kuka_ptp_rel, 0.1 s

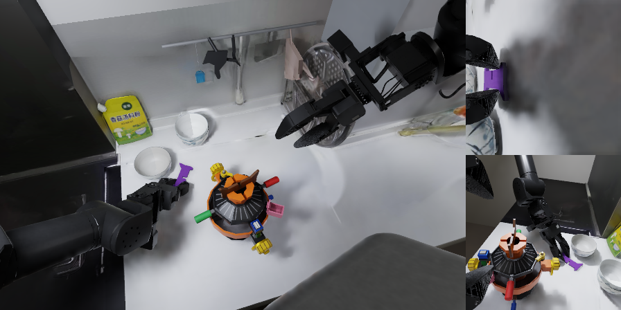R joints -136 -51 132 -85 -167 67 -1, 428 -106 331, 0 77 -64, 18 -63 -76, 92. L joints -101 41 -140 -96 -72 4 -16, 579 145 12, 61 -35 -71, 50 87 0, 29. Camera 143 81 766, 54 -15 -83, -26 -97 0

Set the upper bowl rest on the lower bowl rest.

L: PTP_REL {A1 -0.66, A2 0.30, A3 0.07, A4 -0.61, A5 0.15, A6 -0.59, A7 -0.13}
L: GRIP(0.0)
